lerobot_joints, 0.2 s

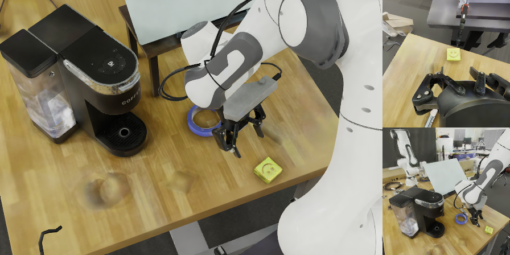R joints -33 33 22 -126 -32 122 5, 379 -112 55, -52 -15 -84, -16 98 -7, 79. Camera -106 384 1176, 46 -30 -84, -55 -84 0
{"j1.pos": -33.0, "j2.pos": 33.2, "j3.pos": 22.2, "j4.pos": -126.3, "j5.pos": -32.1, "j6.pos": 122.0, "j7.pos": 5.3, "grip.pos": 90}

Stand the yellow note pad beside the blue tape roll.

{"j1.pos": -33.1, "j2.pos": 35.4, "j3.pos": 22.6, "j4.pos": -123.4, "j5.pos": -29.5, "j6.pos": 115.3, "j7.pos": 1.7, "grip.pos": 90}
